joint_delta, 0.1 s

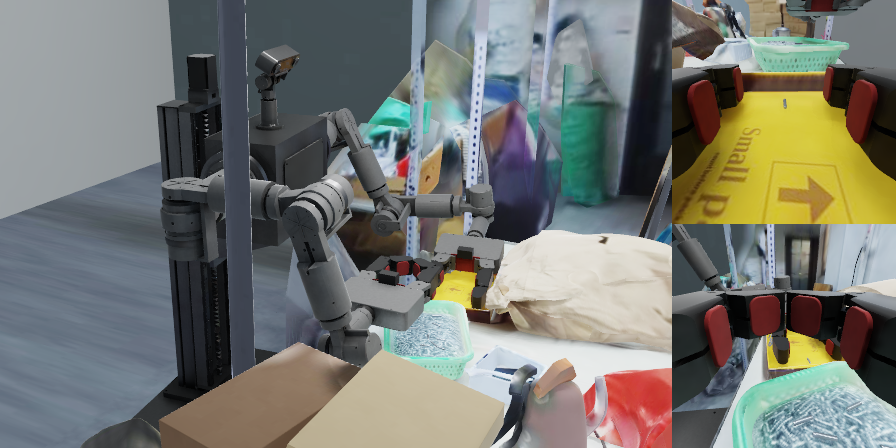R joints 1 83 -81 -77 88 -83 15, 462 -18 153, 12 99 3, 99 -12 -1, 1. L joints -113 -81 91 -73 -91 91 83, 530 74 35, 2 -99 -14, -100 -1 -4, 106. Torso joints 379. Base. Head 0 30. Camera 890 -1707 884, -33 88 -34, 94 35 0

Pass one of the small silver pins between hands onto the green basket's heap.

R500500500500500500500499 L500499500504500500503500 B500500500
